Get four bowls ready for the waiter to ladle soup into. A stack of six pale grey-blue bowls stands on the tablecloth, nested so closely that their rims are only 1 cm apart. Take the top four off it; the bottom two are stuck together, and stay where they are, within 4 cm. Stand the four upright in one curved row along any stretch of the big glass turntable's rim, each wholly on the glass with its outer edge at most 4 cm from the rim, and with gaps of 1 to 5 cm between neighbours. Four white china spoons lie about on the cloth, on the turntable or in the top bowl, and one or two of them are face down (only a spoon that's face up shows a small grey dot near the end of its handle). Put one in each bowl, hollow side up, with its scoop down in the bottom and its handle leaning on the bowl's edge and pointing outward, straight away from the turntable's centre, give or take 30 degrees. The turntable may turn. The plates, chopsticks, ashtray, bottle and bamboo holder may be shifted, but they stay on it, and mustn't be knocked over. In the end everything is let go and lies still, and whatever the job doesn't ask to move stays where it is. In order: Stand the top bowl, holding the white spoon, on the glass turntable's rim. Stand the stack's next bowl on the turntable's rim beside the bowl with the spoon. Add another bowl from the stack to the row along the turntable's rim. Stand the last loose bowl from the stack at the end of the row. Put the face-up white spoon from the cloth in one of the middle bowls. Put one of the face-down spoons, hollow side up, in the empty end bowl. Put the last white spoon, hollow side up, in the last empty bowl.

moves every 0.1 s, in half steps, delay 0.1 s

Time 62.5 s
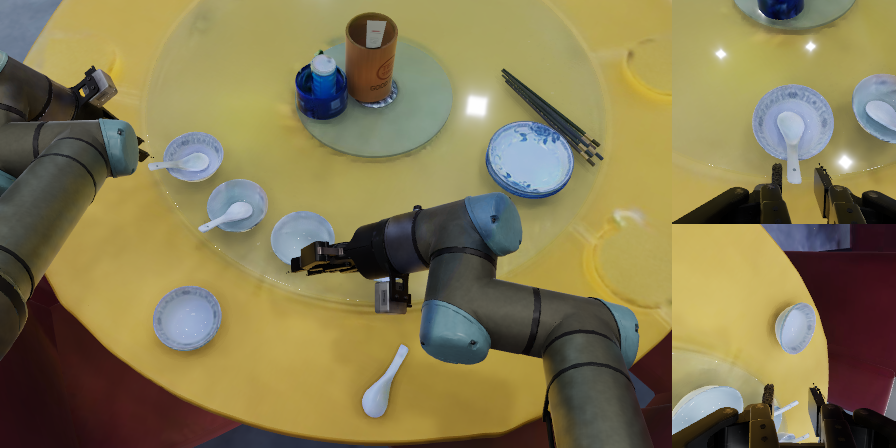C562 R491708334430571511428432486031 L416714398539589523551500414029

R569624428456536446500
R579616428460540444500
R588604430466542443500
R593586436474544443500
R592568442483542446500
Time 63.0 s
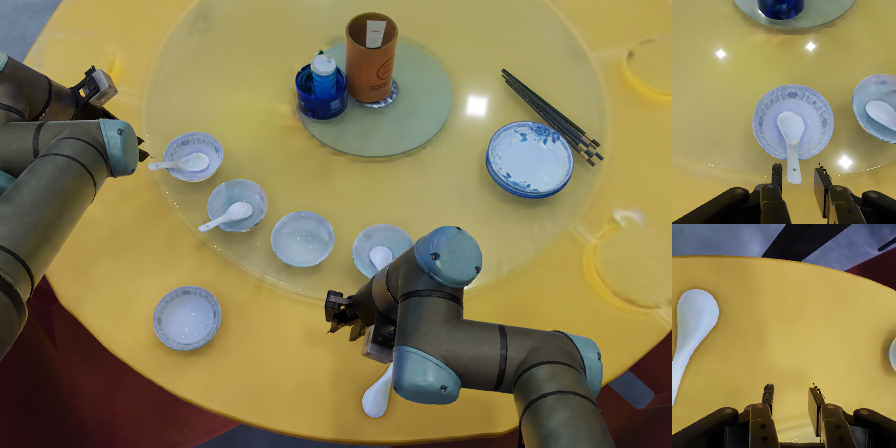C562 R509733318470595502409470528031 L416714398539589523551500414029

R585550449488540451500
R572536459493534461500
R556522470497526470500
R534512482499516480500
R515504491498506490500
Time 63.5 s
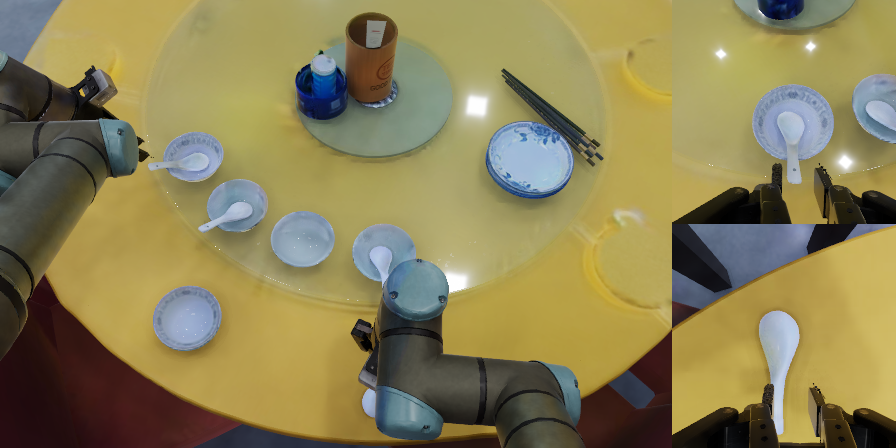C562 R524741310499600500414499551031 L415714398539589523551500414029

R504502497
hold
hold
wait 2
R503520504
R507556507
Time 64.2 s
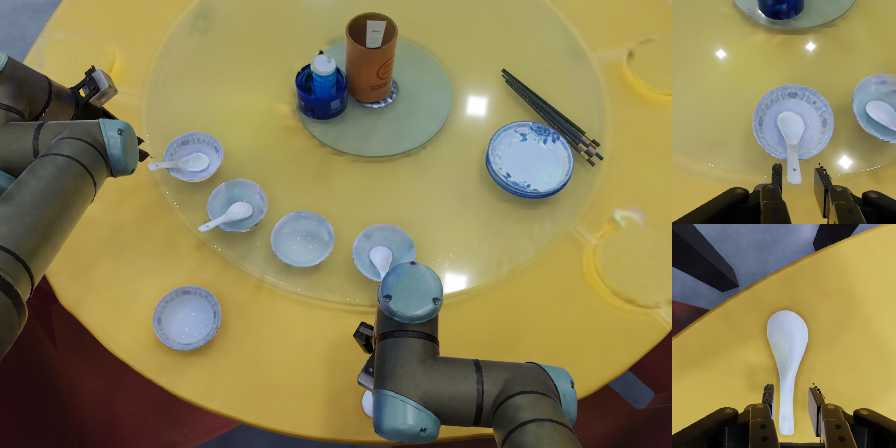C562 R524742310500600500414500551031 L415714398539589523551500414029

R509572507
R506548501
R502516500
hold
hold
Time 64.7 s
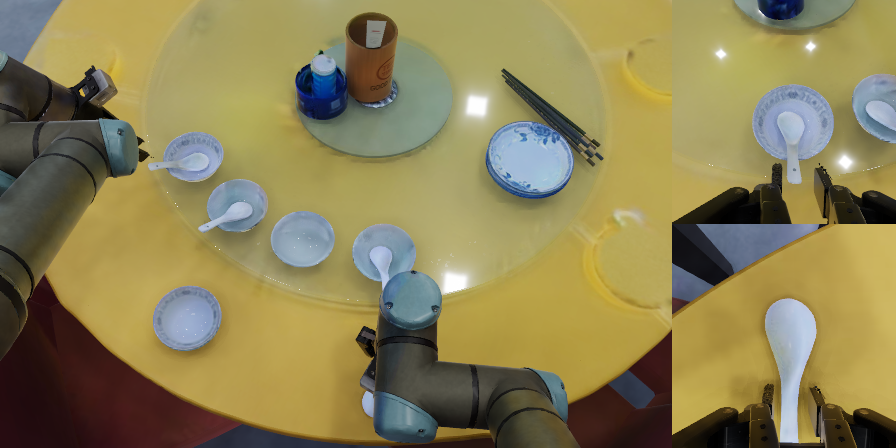C562 R526751311500600500414500552031 L415714398539589523551500414029

hold
R500500498500502500470
R500500498500502500470
R500500498500500500472
R500498500500500500487
R500498500500500500490
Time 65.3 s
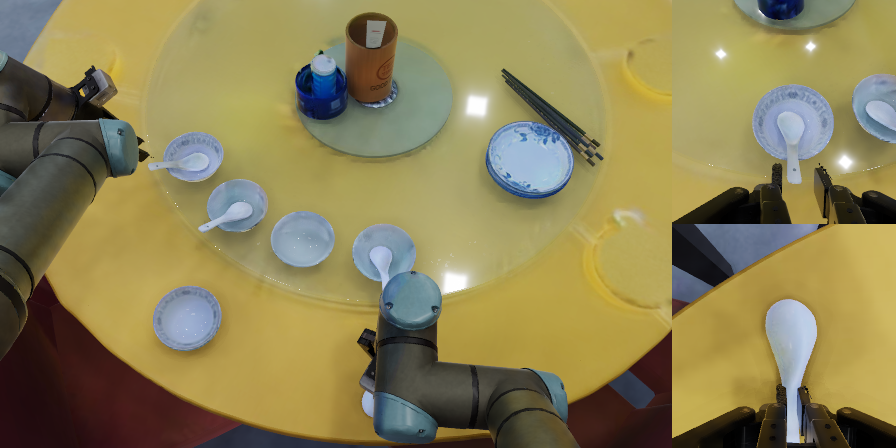C562 R526751310500600500414500552011 L415714398539589523551500414029

R500498500500500500490
R500474500502500500490
R500450500
R500416502502484500490
R500404502500466500490
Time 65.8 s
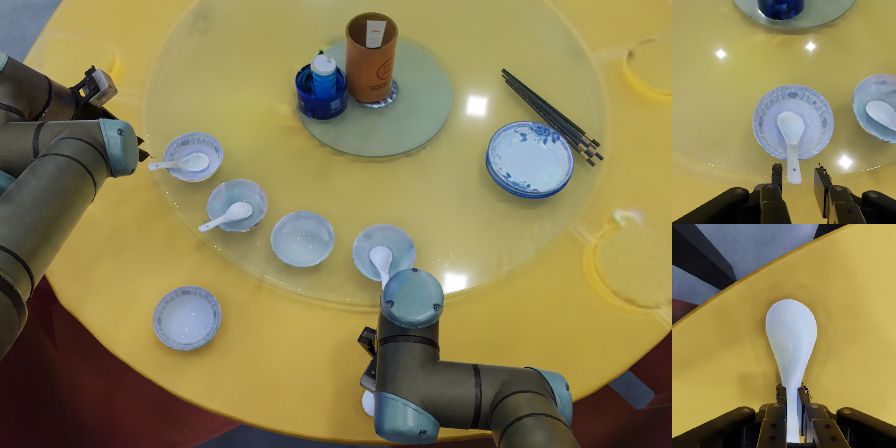C562 R526744310500600500414500551011 L415714398539589523551500414029

R500392502500454500490
R500394502500454500490
R500432502500428500490
R500470502500402500490
R500500500500382500490
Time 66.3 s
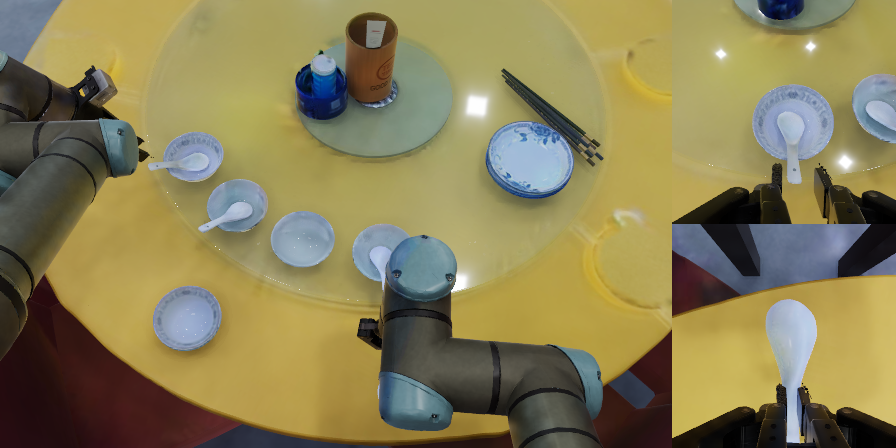C562 R526726310500600500400500502011 L416714398539589523551500414029

R500500500500382502490
R500500500500382502490
R500498500500382500490
R500500498500426500490
R500500498500468500490
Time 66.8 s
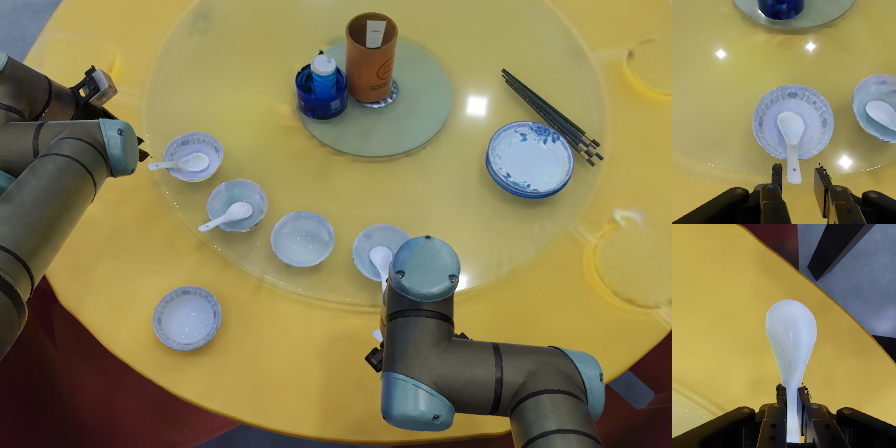C562 R526726311500600500436500423011 L416714398539589523551500414029

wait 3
R496498501500498502490
R487496508498494511490
R473490519495486521490
R461482533495480533490
R450472543497474543490
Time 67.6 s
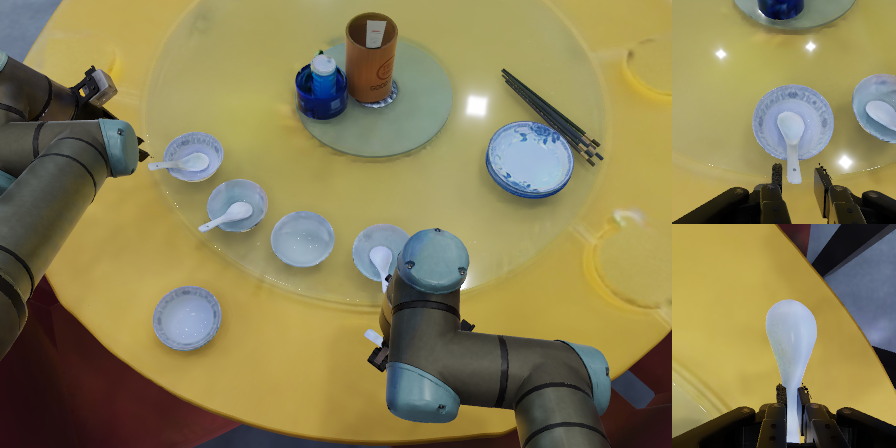C562 R522725313489599497442491419011 L416714398539589523551500414029

R448462555503472552490
R449446568508470558490
R453432581517472562490
R461416592523476563490
R474406598529482562490
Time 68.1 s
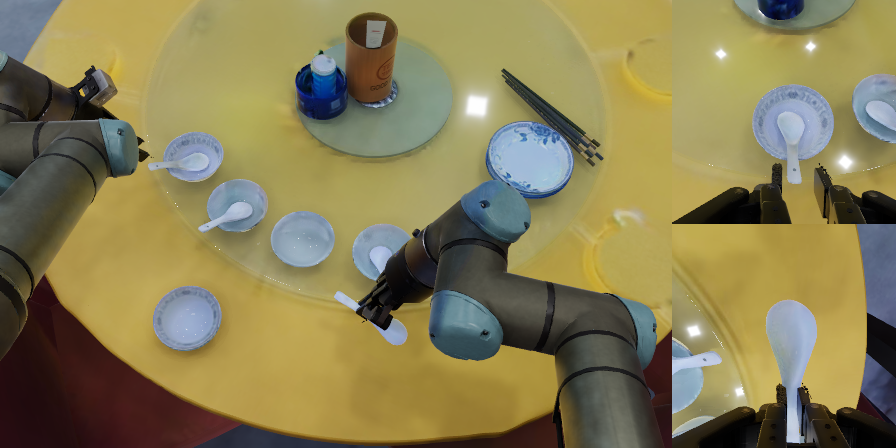C562 R510712328447585498469478408011 L415714398539589523551500414029

R489400601534488557490
R505402601537494551490
R516408595536498543490
R522418583532500535490
R521436565525502526490
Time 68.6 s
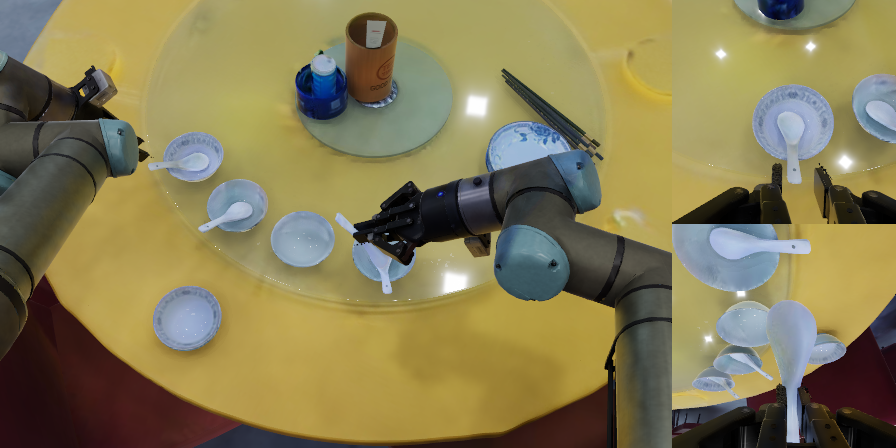C562 R511691350419557513480494402011 L415714398539589523551500414029

R517460542517502515490
R509482519507502507490
R503496506
hold
hold
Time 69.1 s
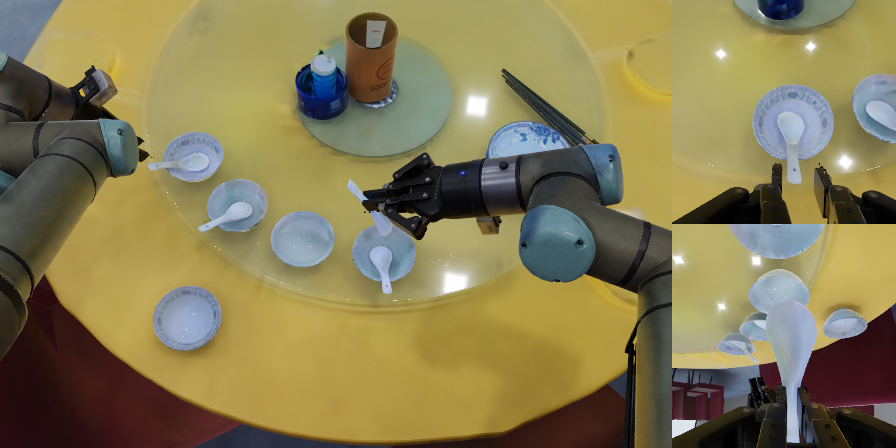C562 R513685355415550518479500402011 L415714398539589523551500414029

hold
L500500500482464491500
L500500500466426481500
L500500500455398473500
L500504500455396473500
L502504500455396473500
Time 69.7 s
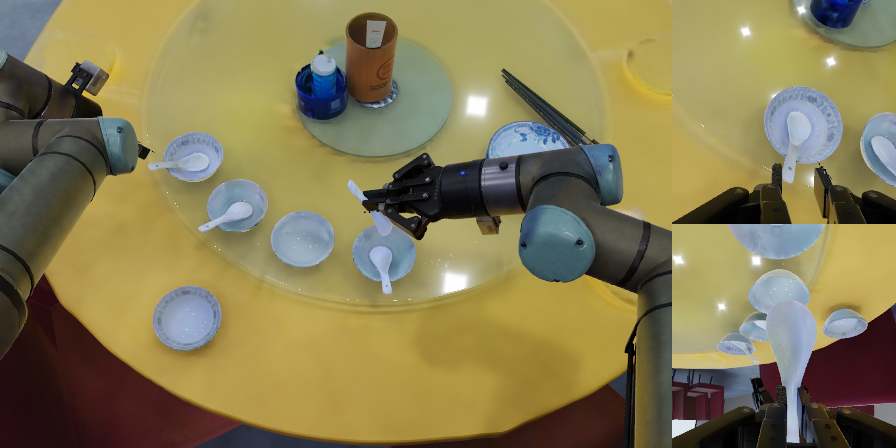C562 R513686355415550518479500402011 L415714398539589523585475454029

L500504500453396473500
L500504500453398473500
L500502500453398473500
L500502500455396473500
L500502500455396473500
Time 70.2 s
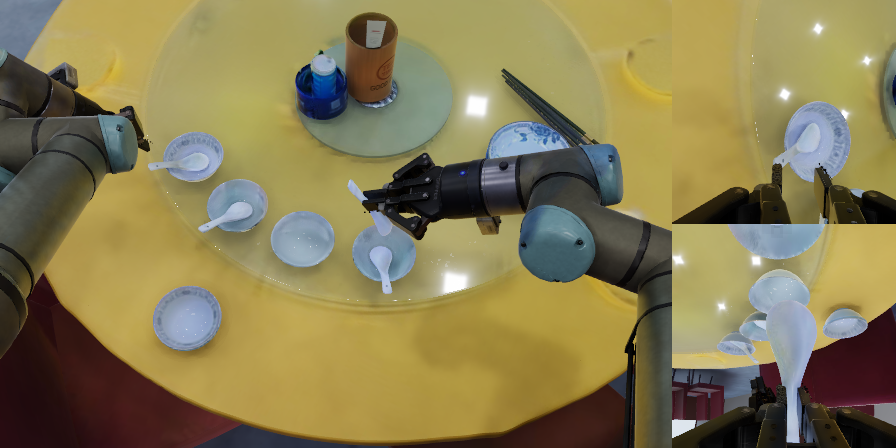C562 R513686355415550518479500402011 L415714398539589523580455541029

L502502500455398473500
L502502500455398473500
L502502500471434483500
L500504500487472492500
L500504500
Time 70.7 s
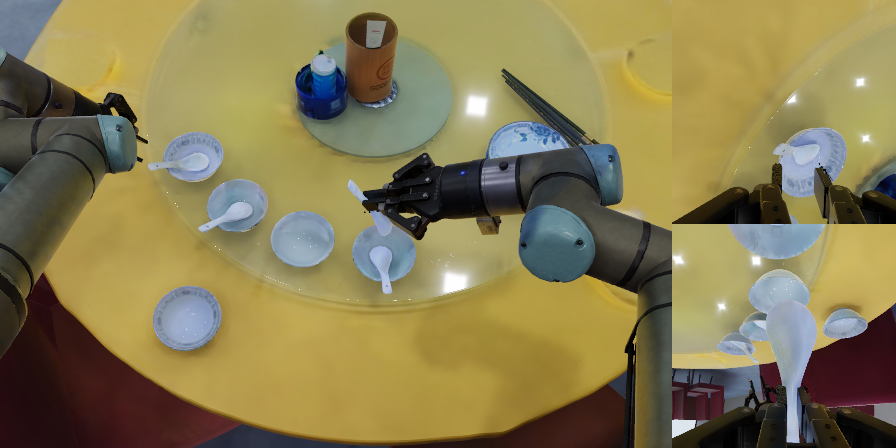C562 R513686355415550518479500402011 L415714398539589523532463587029

L500504500
hold
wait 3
L518496497499500496500
L563484491498498486500
L629462480491496471500
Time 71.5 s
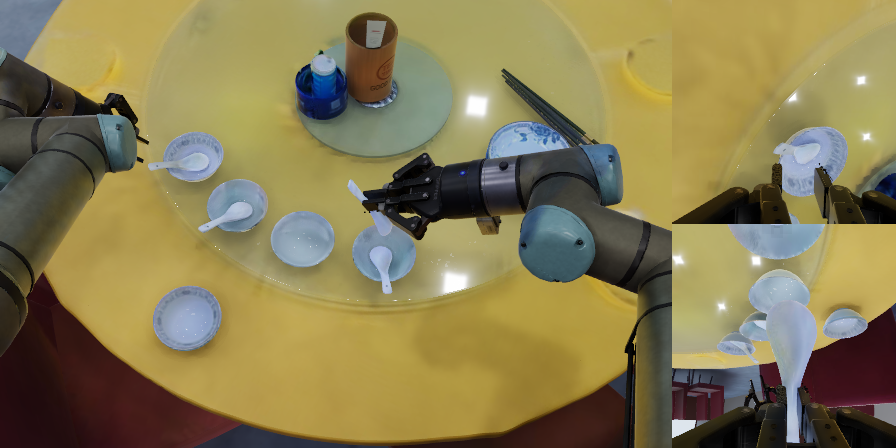C562 R513686355415550518479500402011 L419714397542588522531463588029

L688438462485496458500
L725418440475498447500
L743402414468502443500
L739390393460504444500
L724384375455508447500
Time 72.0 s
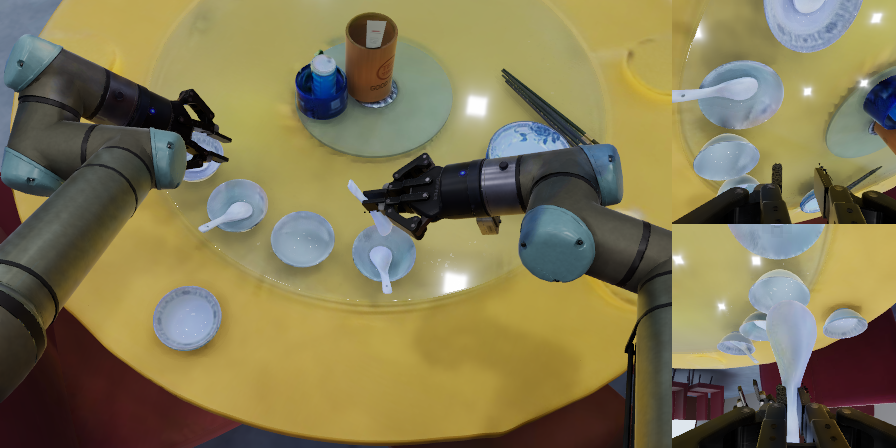C562 R513686355415550518479500402011 L462698386570571509518471594029

L693388370452510453500
L654398379455512461500
L611418398463510472500
L568446432477508484500
L529476469491504493500
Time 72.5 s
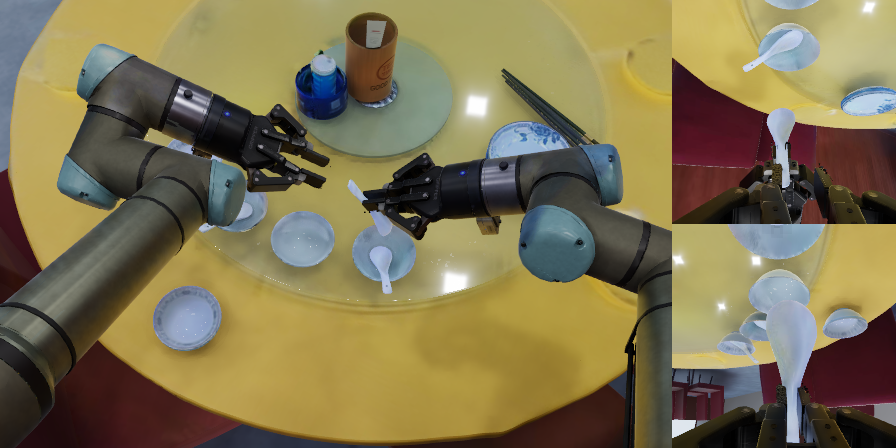C562 R513686355415550518479500402011 L500674359588543482520499598029

L507492491
hold
hold
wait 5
L512508498
L535522494
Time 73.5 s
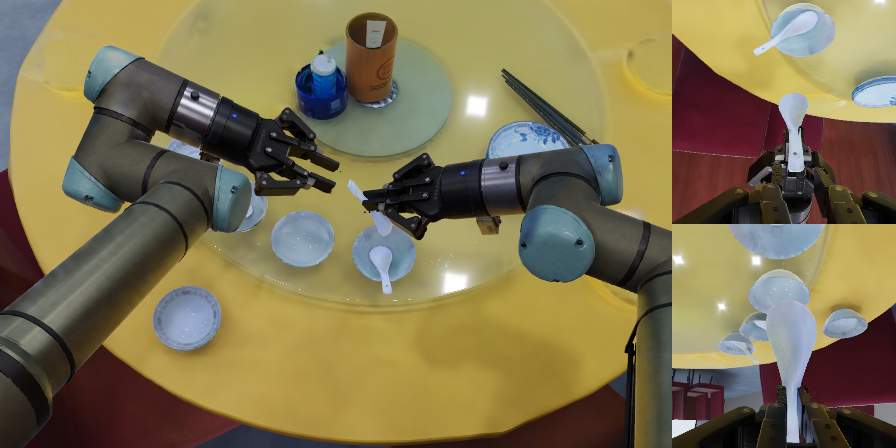C562 R513686355415550518479500402011 L501674357589543481521500598029

L557534488
L553532489
L529518493
L508506499
hold
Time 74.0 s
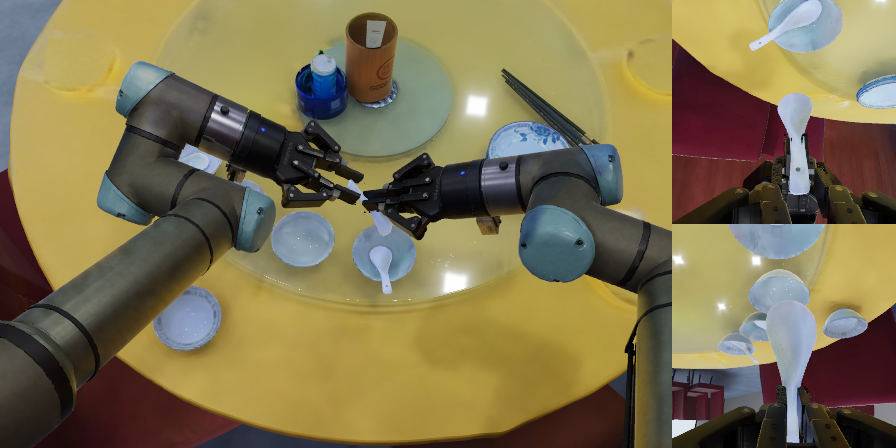C562 R513686355415550518479500402011 L510678356589543481521500598029

hold
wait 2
L500502500498500500470
L500502500498500500470
L500500500500500500470
L500498502500500500485
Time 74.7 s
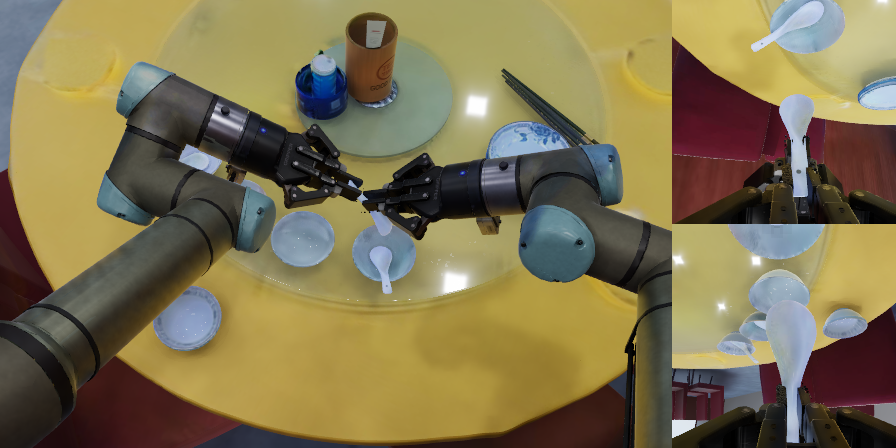C562 R513686355415550518479500402011 L510679355588543481521500598012

L500498502500500500487
L500498500500500500487
L500498500502500498487
hold
hold
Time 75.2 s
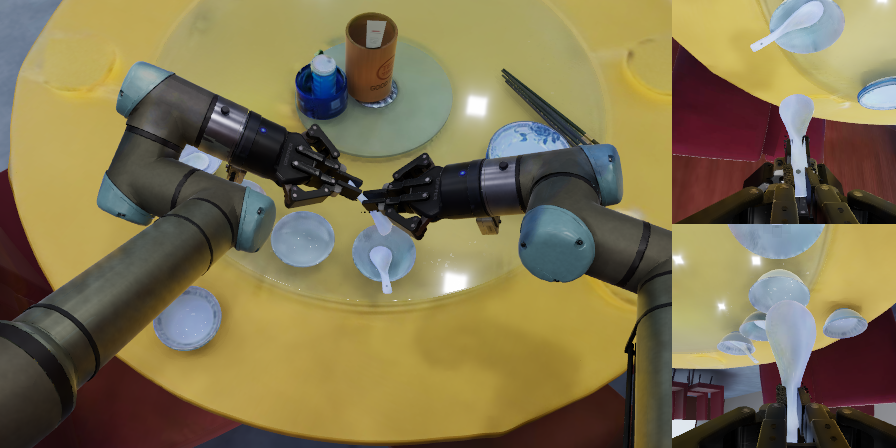C562 R513686355415550518479500402011 L510678356589542481521500598012

R500500500500500500520
R500498500500500500520
R500498500500500500520
R500498500500500500509
R520482497
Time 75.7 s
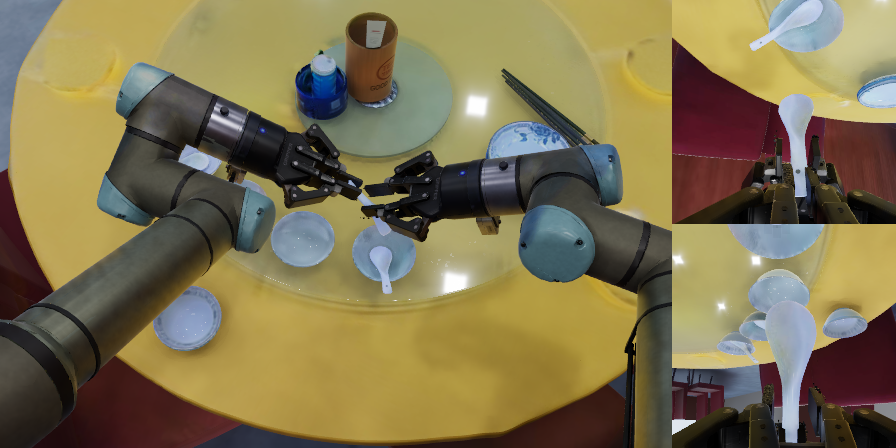C562 R513686355415550518479500402031 L510678356589542481521500598012

R537468492
R559442488
R560428486
R571416466
R576418443
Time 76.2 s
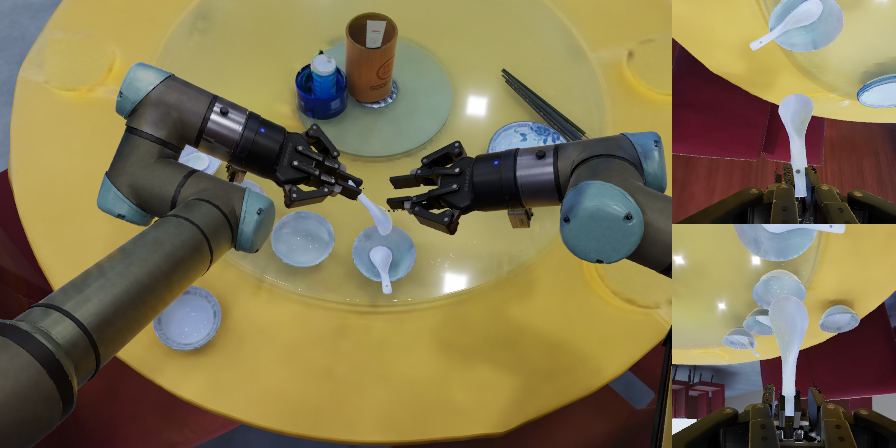C562 R524674352415550518479499402031 L510678356589542481521500598012

R553448453
R523476480
hold
hold
L496480499514506498490
L489460496530514495490
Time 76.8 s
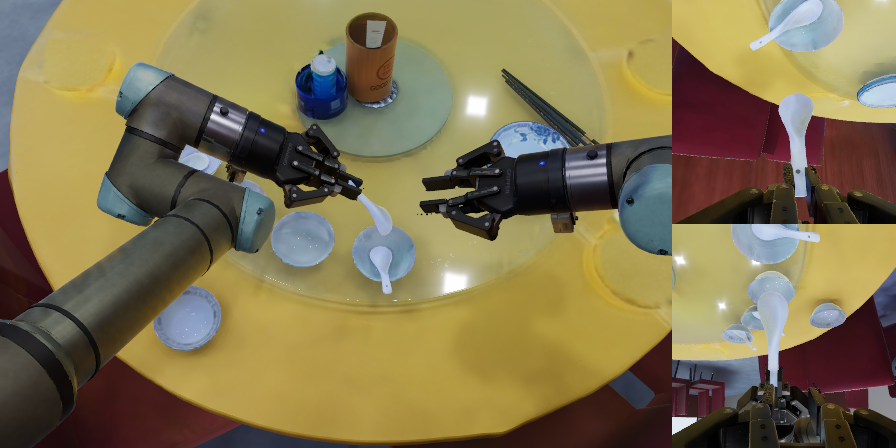C562 R531667346415550518479500402031 L510678355589542481521499598012

L489462496526512496490
L496480499512506498490
hold
hold
hold
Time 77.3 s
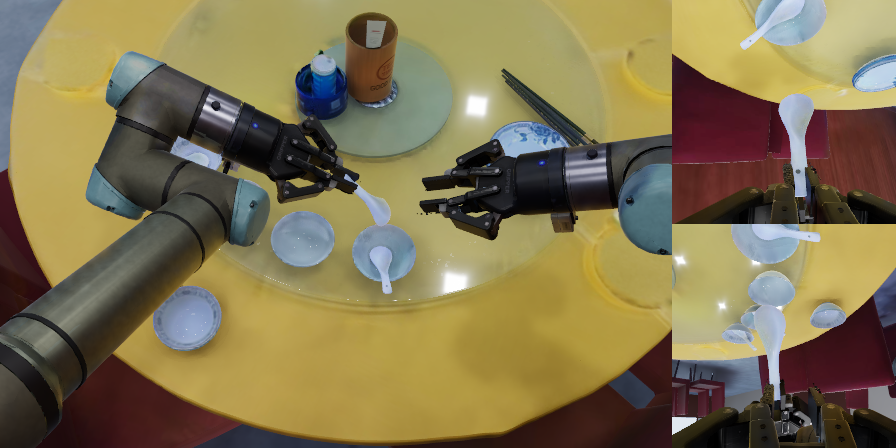C562 R531667346415550518479500402031 L508674355589542481526487596012

L502502498504500501490
L503512493511504504490
L505528483522508510490
L504542475533512517490
L503556467542516523490
L496564466551522526490
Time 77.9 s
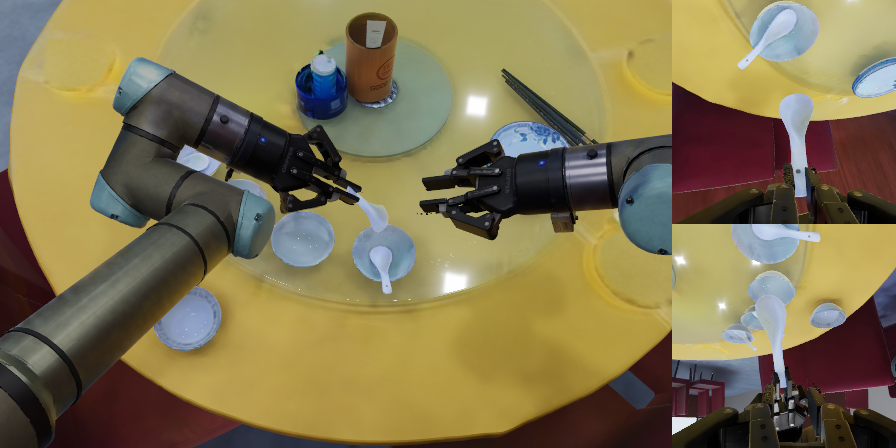C562 R531667346415550518479500402031 L509680351583554485534473590012

L490570465558530531490
L482572465563534534490
L472572466566540540490
L463568472568544541490
L452562478568548543490
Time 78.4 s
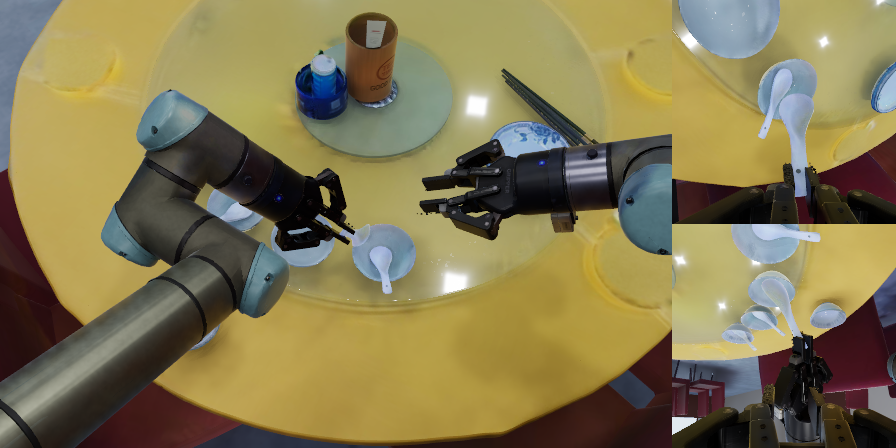C562 R531667346415550518479500402031 L504697344561579497566450556012

L445554485568550545490
L440542492565552546490
L439532498561552547490
L439522500554550546490
L442514504550546544490
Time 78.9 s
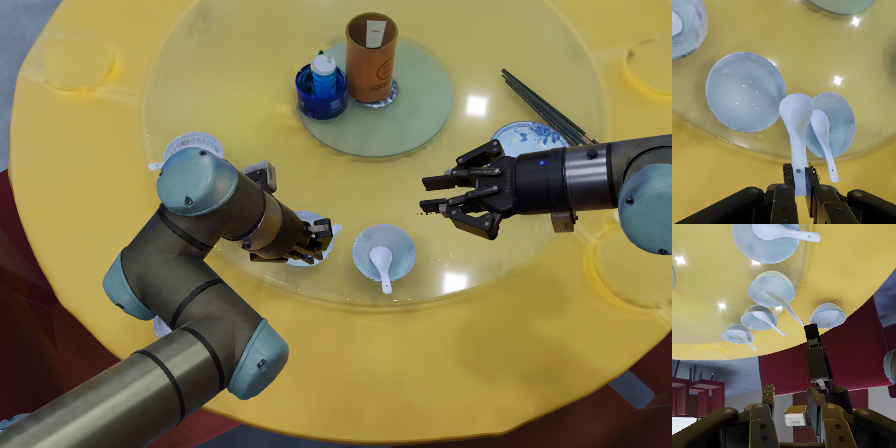C562 R531667346415550518479500402031 L491706342534592522594466500012

L446506507543542541490
L453500510537536536490
L461496509529530530490
L471496507522522523490
L482498503514514514490
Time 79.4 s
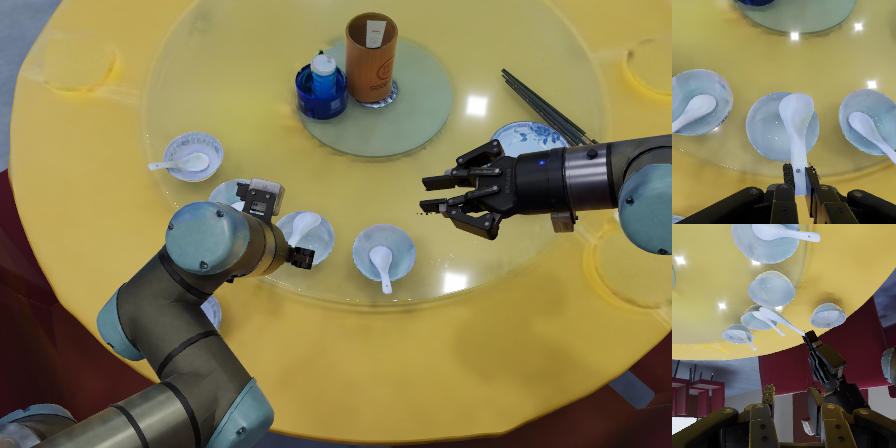C562 R531667346415550518479500402031 L481707344517590540595496468012

L492498501507506507490
hold
hold
hold
hold
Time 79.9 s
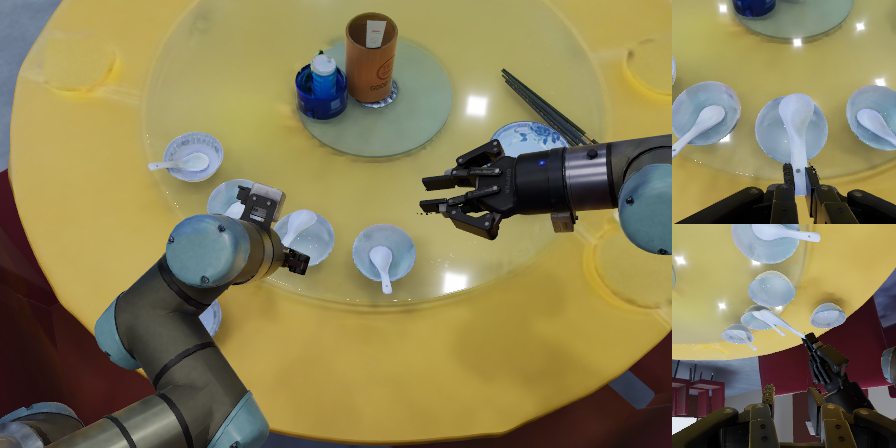C562 R531667346415550518479500402031 L480706345516589543594500466012

L502514502
L505548505
L505592505
L500616502
L494610499
L491578497
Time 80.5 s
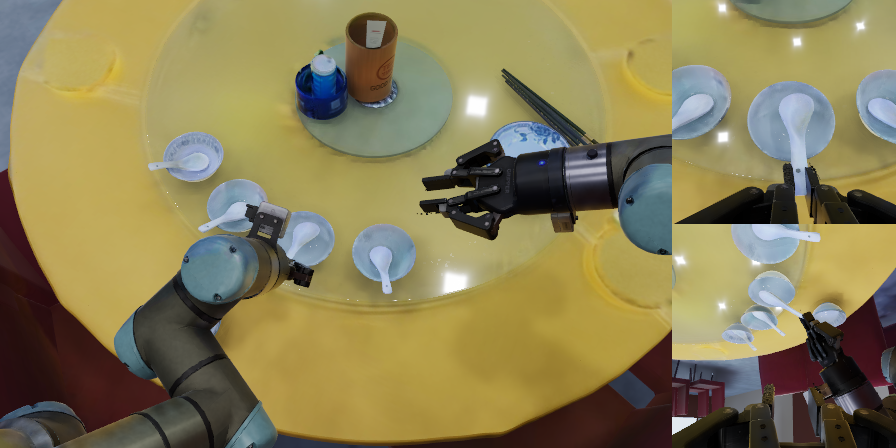C562 R531667346415550518479500402031 L481722345516589543594500466012

L493538497
L498510498
hold
hold
hold
L500500500500500500518
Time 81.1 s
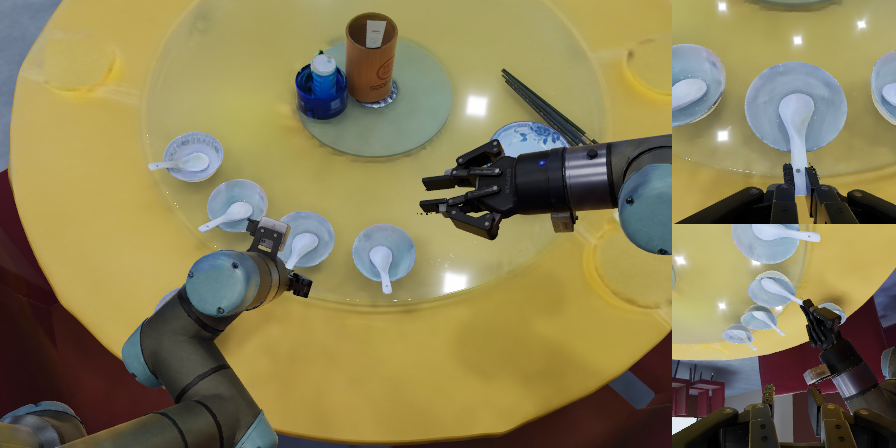C562 R531667346415550518479500402031 L480729345516589543594500466012

L500500500500500500518
L500500500500500500518
L500500500500500500510
L496472490
L492444479
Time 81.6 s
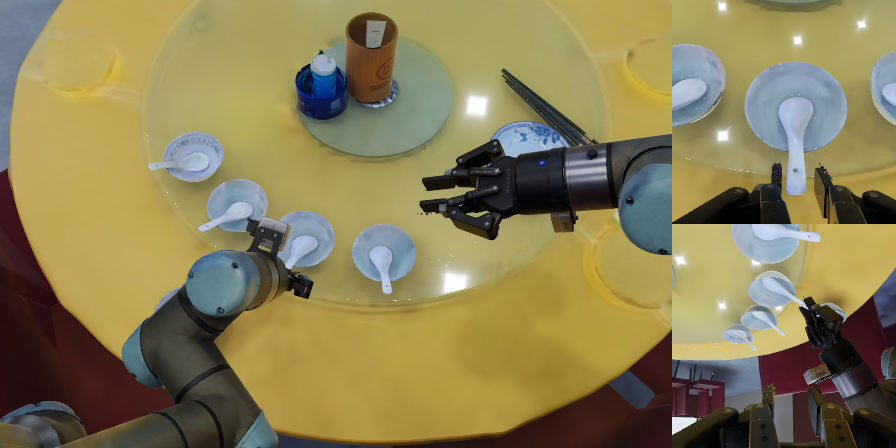C562 R531667346415550518479500402031 L480728344515589543594500466029

L457420471
L424420468
L395420467
L395422467
L395422467
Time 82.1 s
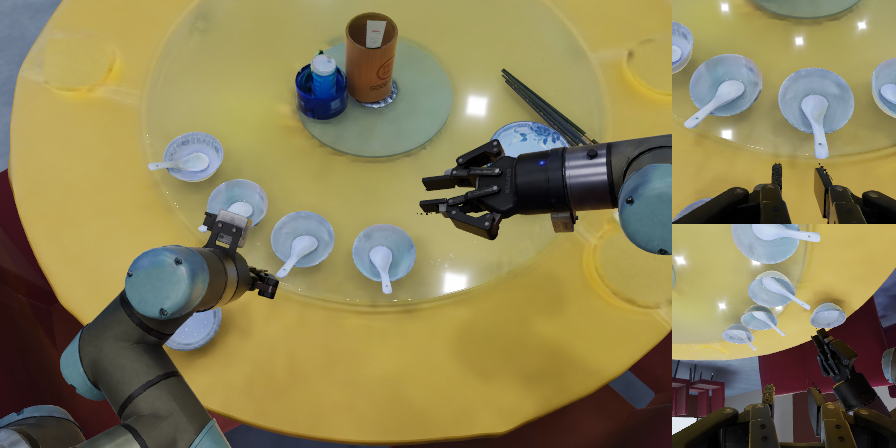C562 R531667346415550518479500402031 L464710337515589543594500466029

L397420467
L397418467
L397420467
L436448478
L472478491
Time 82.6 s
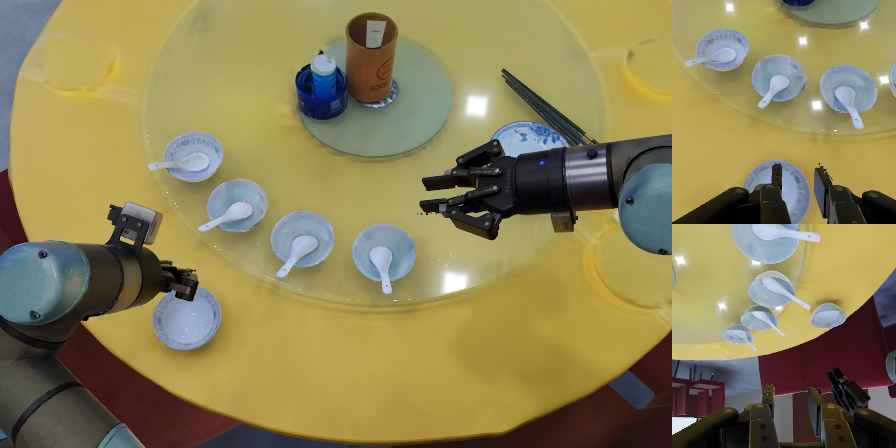C562 R531667346415550518479500402031 L441693330515589543594500466029

hold
hold
hold
hold
hold
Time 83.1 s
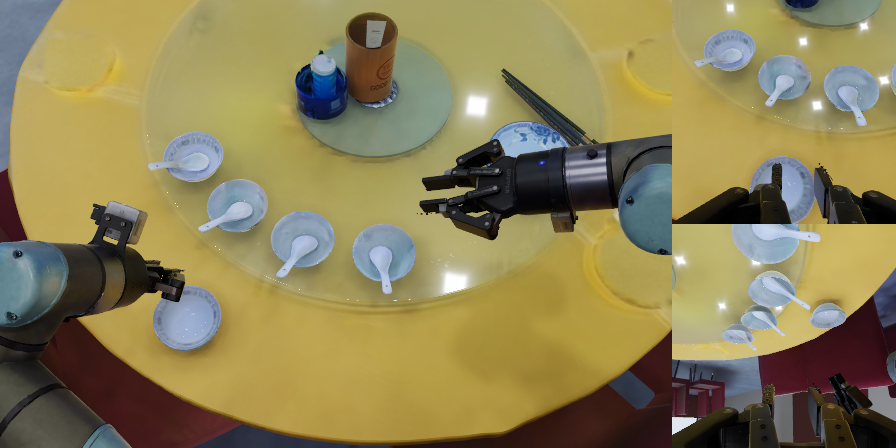C562 R531667346415550518479500402031 L441693330516589543594500466029

hold
hold
hold
hold
hold
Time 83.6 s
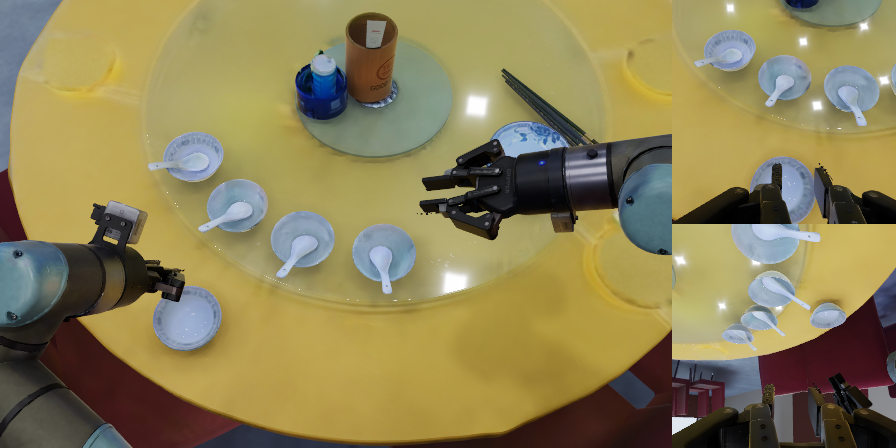C562 R531667346415550518479500402031 L441693330516589543594500466029

hold
hold
hold
hold
hold
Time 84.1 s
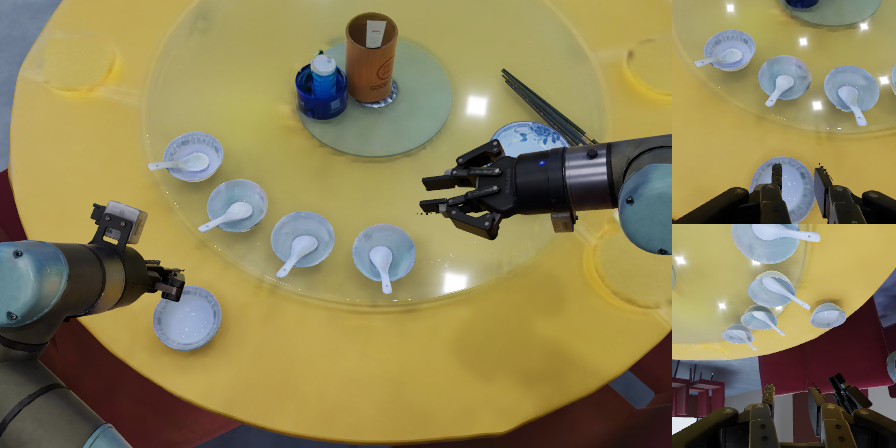C562 R531667346415550518479500402031 L441693330516589543594500466029

done
